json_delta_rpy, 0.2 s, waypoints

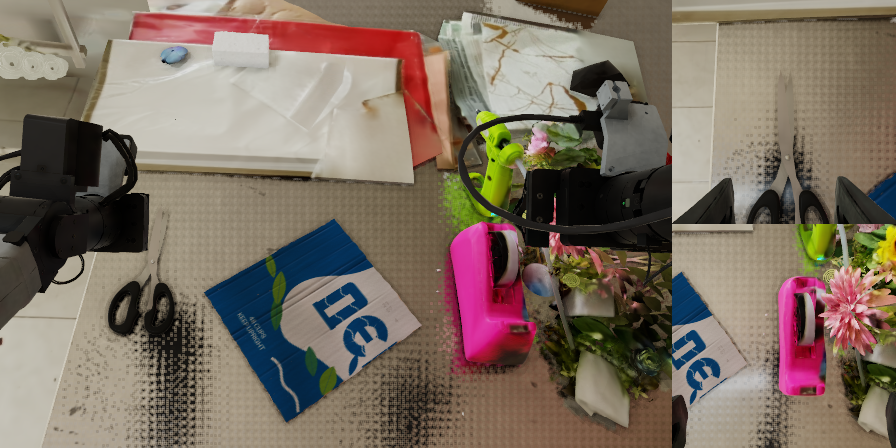R 280 -279 316, 48 0 -88, 0 -100 -1, 98. L 359 213 154, 58 0 -81, 0 -100 -1, 49. Camera 10 -3 714, 53 -9 -84, -1 -100 9

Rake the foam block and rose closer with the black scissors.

{"right": {"position": {"x": 0.0, "y": 0.0, "z": 0.1}}, "left": {"position": {"x": -30.0, "y": -1.8, "z": -31.0}, "rotation": {"roll": -0.3, "pitch": 0.9, "yaw": 0.5}, "grip": 0.92}}
